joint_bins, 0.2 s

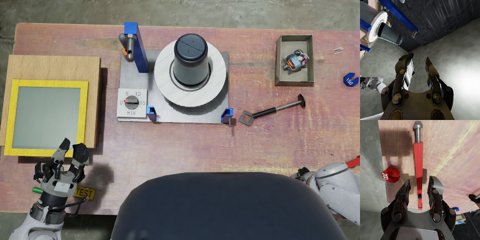R joints -48 -8 2 -120 -87 -41 35, 180 -338 41, 0 0 -100, 92 39 0, 45. L joints 145 -62 -97 -121 -72 -21 -36, 259 270 286, 94 -32 10, 16 69 70, 27. Camera 188 23 1067, 17 0 -98, 3 -100 0

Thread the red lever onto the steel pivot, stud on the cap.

126 124 126 134 124 131 126 95 128 128 128 128 128 128 128 60
